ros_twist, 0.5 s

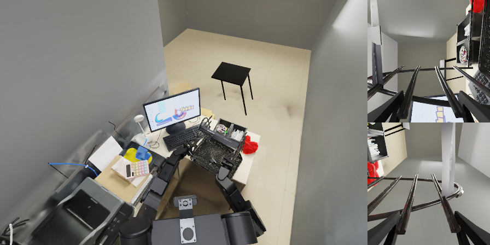R 418 -309 343, 81 -58 -1, 1 0 100, 65. L 589 -108 278, 55 -84 -3, -3 2 -100, 68. Camera -113 0 1316, 66 -3 -75, -8 -100 -3

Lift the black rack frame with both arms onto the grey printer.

right_twist: {linear: {x: 0.000, y: 0.000, z: -0.001}, angular: {x: 0.01, y: 0.00, z: -0.01}}
right_gripper: {position: 0.031}
left_twist: {linear: {x: -0.002, y: 0.000, z: -0.002}, angular: {x: -0.01, y: 0.00, z: 0.00}}
left_gripper: {position: 0.028}
